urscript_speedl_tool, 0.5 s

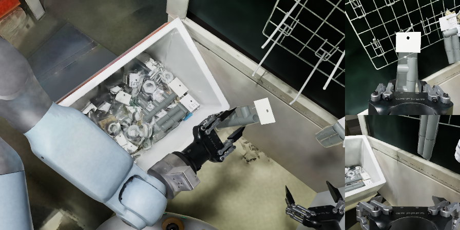R 334 944 82, -11 57 81, 99 2 11, 104. L 149 813 216, 71 30 64, 53 37 -76, 44. Camera 1520, 0 96 26, 100 0 0

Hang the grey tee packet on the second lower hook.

speedl(in_tool([0.000, 0.000, 0.000, 0.00, 0.00, 0.00]), a=5) # right
rq_move(0) # right
speedl(in_tool([0.020, 0.012, 0.006, 0.05, -0.02, -0.03]), a=5) # left
rq_move(255) # left
